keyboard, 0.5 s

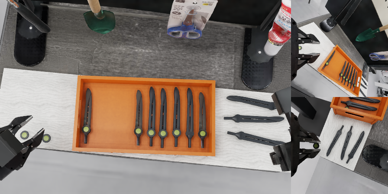R 305 882 52, 0 100 0, 96 0 29, 20. L -244 827 106, 40 68 61, 65 26 -71, 30. Camera 950, 0 98 21, 100 0 0

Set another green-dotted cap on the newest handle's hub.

R> a64 r5 w18 q17 x11
